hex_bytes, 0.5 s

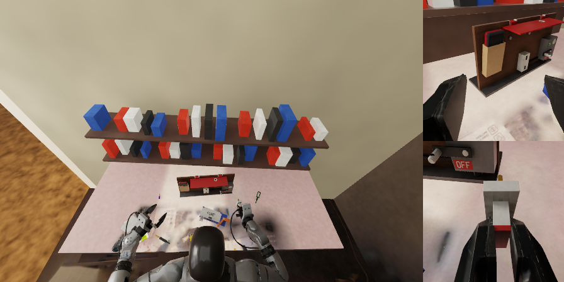R 200 965 389, -23 43 87, 97 3 25, 12. L -238 841 315, 55 4 83, 83 0 -55, 69. Camera 1021, 2 72 70, 100 -3 0

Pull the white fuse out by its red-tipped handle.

8008017FD8027F4803FFF800800800800800800213
